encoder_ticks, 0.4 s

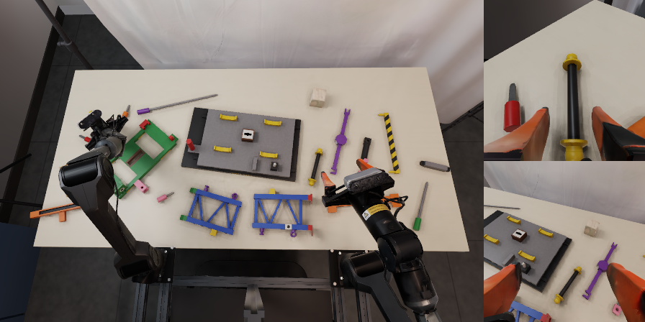R joints 17 35 -35 1 34 -1, 220 -227 290, 84 24 -49, 30 -95 4, 91. L joints 26 127 -65 -57 -26 37, 457 533 38, 55 56 -62, 71 -70 -1, 39. Camera 2 -3 980, 33 3 -94, 2 -100 -3
2246,2444,1654,2064,2439,2034,91,2347,3497,1312,1399,1754,2471,39

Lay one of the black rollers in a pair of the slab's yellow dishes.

2246,2444,1654,2064,2438,2034,90,2347,3494,1312,1401,1754,2466,40
